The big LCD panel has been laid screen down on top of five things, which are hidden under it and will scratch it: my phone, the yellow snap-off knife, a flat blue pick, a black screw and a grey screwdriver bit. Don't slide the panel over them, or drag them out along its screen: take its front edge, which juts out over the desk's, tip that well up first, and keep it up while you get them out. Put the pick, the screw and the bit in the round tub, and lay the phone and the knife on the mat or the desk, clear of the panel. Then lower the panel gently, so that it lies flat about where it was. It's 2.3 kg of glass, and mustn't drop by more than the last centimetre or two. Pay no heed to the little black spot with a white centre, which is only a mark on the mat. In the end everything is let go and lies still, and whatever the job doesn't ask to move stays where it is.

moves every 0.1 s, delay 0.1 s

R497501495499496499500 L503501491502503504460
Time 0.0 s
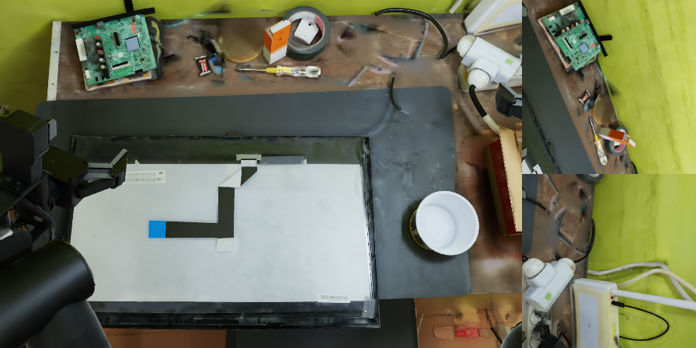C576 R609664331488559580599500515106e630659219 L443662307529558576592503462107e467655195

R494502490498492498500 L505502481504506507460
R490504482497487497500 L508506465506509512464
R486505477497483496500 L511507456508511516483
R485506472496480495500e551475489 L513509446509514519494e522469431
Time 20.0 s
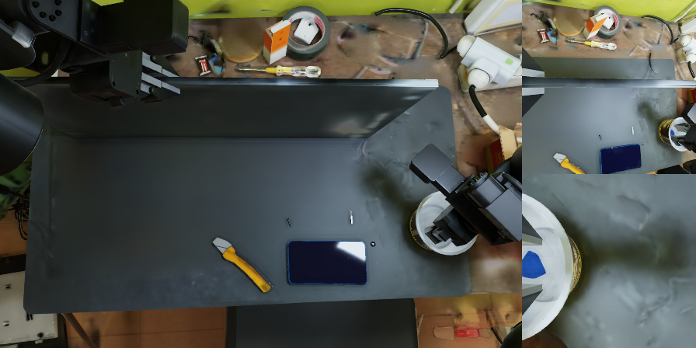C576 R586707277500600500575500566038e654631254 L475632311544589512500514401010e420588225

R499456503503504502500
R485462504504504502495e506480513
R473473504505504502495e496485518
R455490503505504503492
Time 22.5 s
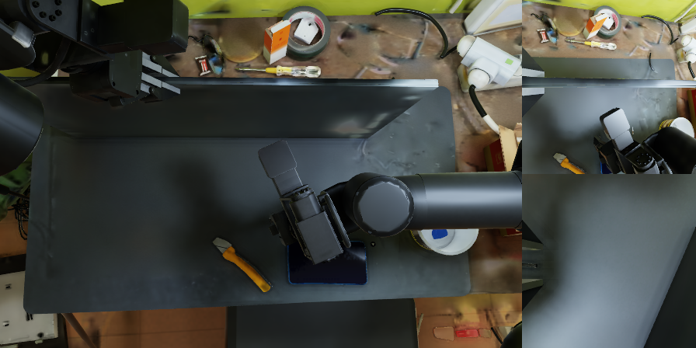C576 R516709282490597520591501542028e604638271 L475632311544589512500514401010e420588225

R500515499e496498501
R500510499e496497503
R501506501
R501505501
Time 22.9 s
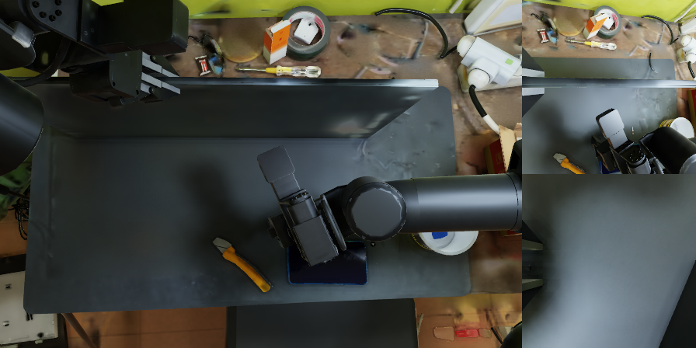C576 R516713281490598520591500542028e603638270 L475632311544589512500514401010e420588225

R500502501500500500472
R500501501500500500472
R501500500500500500483
hold
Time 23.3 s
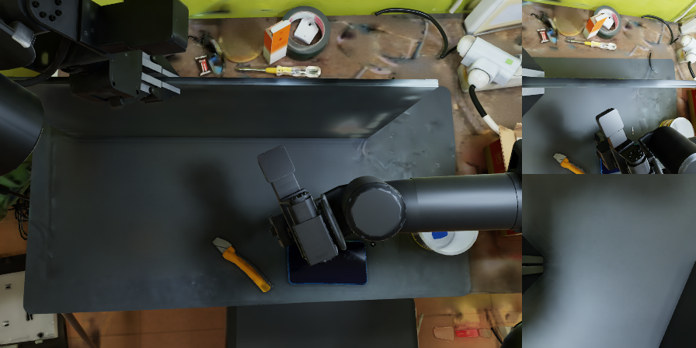C576 R516714282490598520591501542003e604637271 L475632311544589512500514401010e420588225

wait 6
R500493500501499500498
R500487500502499501498
R505478500503497502498
R510473501503496501498
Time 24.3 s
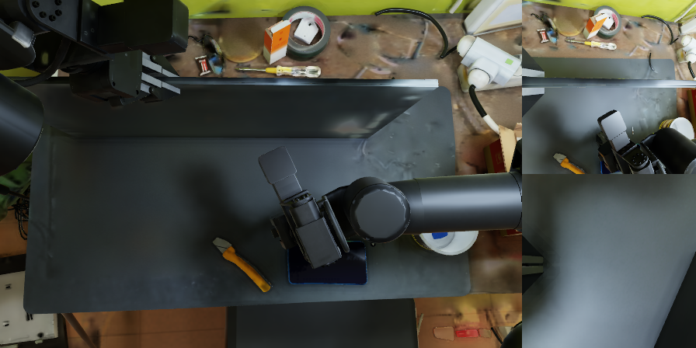C576 R517709281489597522590500544003e608636272 L475632311544589512500514401010e420588225

R527472501501494500498
R543472499499492500498
R557478500498492498498
R561482500497492497498
